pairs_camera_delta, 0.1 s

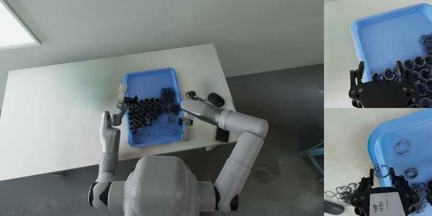R 143 106 1195, 2 40 92, -100 -7 5, 34. L -205 -76 1209, 14 -50 85, 99 15 -8, 70. Camera 1199, -1 -39 -92

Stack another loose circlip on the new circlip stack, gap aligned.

R: position x=-23 y=-16 z=+3 rotation rx=+0.3 ry=-4.3 rz=-8.5 grip=-6
